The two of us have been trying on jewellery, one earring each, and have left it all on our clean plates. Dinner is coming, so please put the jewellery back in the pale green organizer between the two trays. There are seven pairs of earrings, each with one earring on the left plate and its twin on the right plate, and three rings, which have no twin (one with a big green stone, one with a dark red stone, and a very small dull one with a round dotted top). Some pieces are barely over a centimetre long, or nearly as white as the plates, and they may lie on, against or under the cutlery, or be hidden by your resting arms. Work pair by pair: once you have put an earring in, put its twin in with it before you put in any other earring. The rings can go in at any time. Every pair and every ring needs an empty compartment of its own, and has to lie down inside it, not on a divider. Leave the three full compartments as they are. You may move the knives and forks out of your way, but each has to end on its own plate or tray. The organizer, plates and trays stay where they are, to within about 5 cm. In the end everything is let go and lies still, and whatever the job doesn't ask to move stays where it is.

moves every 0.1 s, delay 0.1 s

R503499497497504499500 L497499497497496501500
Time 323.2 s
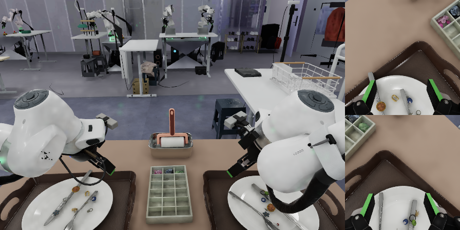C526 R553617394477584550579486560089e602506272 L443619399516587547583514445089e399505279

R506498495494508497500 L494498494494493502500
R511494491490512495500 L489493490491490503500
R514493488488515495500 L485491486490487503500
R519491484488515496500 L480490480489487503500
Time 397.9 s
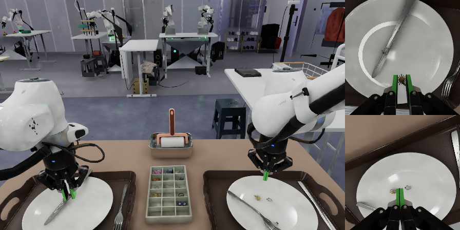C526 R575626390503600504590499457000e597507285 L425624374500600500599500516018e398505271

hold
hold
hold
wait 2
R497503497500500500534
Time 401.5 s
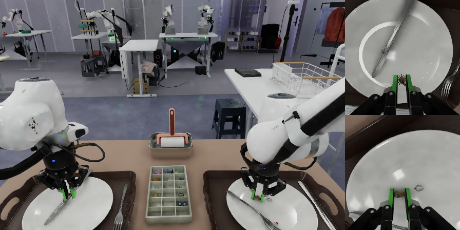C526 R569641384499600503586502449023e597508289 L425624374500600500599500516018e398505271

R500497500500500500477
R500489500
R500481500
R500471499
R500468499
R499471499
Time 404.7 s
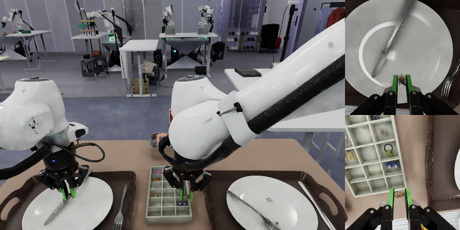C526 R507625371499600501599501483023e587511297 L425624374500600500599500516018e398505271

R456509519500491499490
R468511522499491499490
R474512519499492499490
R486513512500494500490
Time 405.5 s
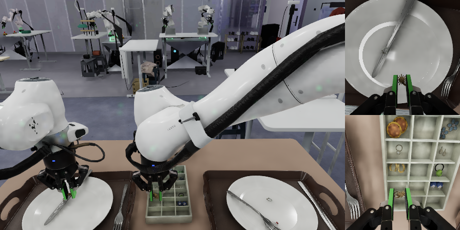C526 R488634379499600499600501501023e577522316 L425624374500600500599500516018e398505271

R499507502
R499503501500500500514
R499501501500500500506
R500491502500500500506
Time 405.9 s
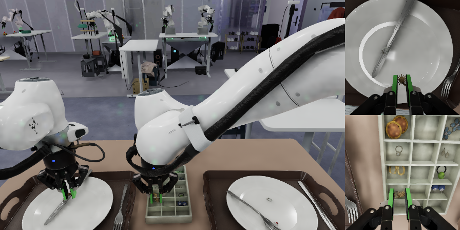C526 R488636379499600499600501502026e577523317 L425624374500600500599500516018e398505271

R501483501
R515476500500505500500 L511500501
R527476500500509500500 L522500501500501500490
R546484501500513500495 L539501503500503500490
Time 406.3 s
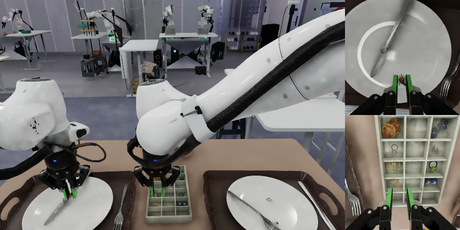C526 R491629380500600499600500497029e579520313 L427624374500600500599500516018e398505271

R555491500500517500495 L546502505499503500490
R564499500501518500500 L557501506499503500490
R564501500501517501500 L563500506499503500490
R564502499501517501500 L567501506499503500490
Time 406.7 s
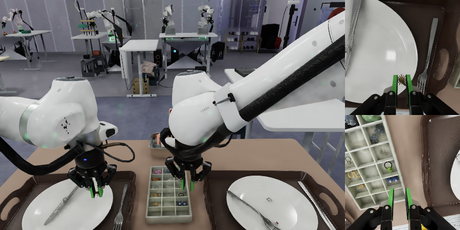C526 R516625380500600499596500472024e588512300 L448624375500600500599500511018e402505279

R564501501501517501500 L566502506499503500490
R564500501500517500500 L557505506500503500490
R564501501500517500500 L550508505500503500490
R562502501500517500500 L538512505499503500490
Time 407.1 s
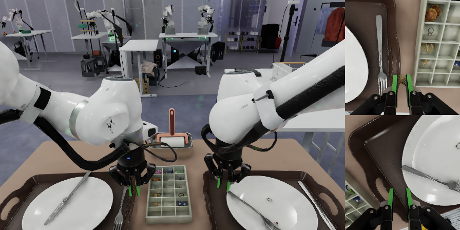C526 R543625381500600499585500448024e594508287 L474625377500600500600500506018e409507291

R560502500501517500500 L532514505499503500490
R551507501501517500500 L518515504
R543512501501517500500 L509514501500501500490
R532516501500517500500 L502512501
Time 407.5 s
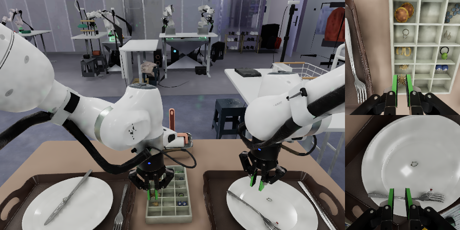C526 R568627382500600500568500427024e597507281 L485631378500600499600500502018e414509300

R526514501501517500500 L501510501
R516510501501513500500 L501508501
R510508501501508500500 L501507500
R504504501500504500500 L501504501500500500514
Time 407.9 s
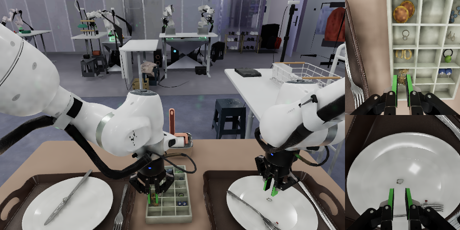C526 R578632382500600500551500414024e598507281 L485635378500600499600500502018e415510302

R502502501 L501501501500500500508
L500492501500500500508
L500485500
L487478500500497500500
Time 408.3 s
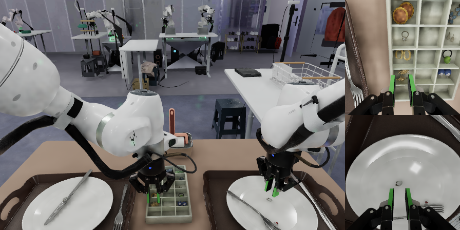C526 R578632382499600500549500413024e598507281 L485633379500600500600500502026e415510301

L477476500500495499500
L458483502500492499500
L449490501500490499500
L442498502501489499500
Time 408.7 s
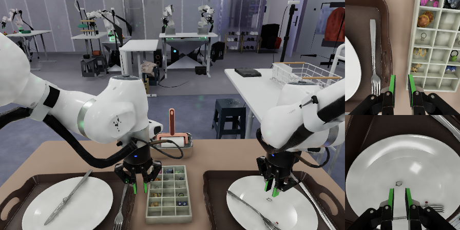C526 R578632382499600500549500413024e598507281 L473625379500600501599500512026e409507292

L442499502501490498500
L442501501501490498500
L441500503501489498500
L443501503501490499500
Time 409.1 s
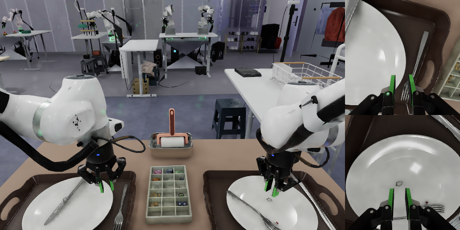C526 R578632382499600500549500413024e598507281 L447624381502600502596498529026e403505282

L445501503501490499500
L453505503501490499500
L458508502502490499500
L469510501502490499500
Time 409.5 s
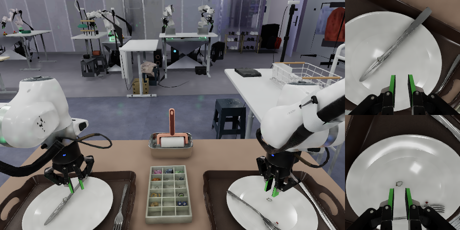C526 R578632382499600500549500413024e598507281 L425625382503600504590496544026e399505276

L474509502502489500500
L484507501501492500500
L489505502501495500500
L495503501
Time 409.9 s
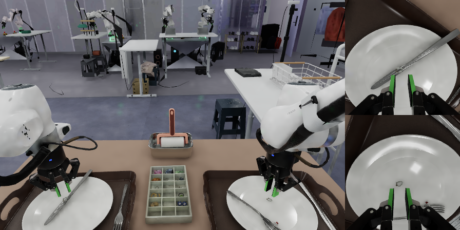C526 R578632382499600500549500413024e598507281 L415629382503600507583494555026e399505275

L498501501
hold
hold
R500507500 L500507501
R500514500 L500514501
